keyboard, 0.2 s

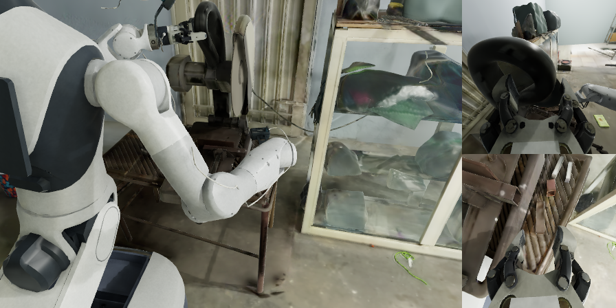R 110 672 958, -12 63 76, 99 0 15, 57. L -89 209 1038, 99 -9 14, 15 11 -98, 85. Camera 749, 0 55 84, 100 1 0

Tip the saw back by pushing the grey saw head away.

R> d1 f3 w3 x1 L> d5 x1
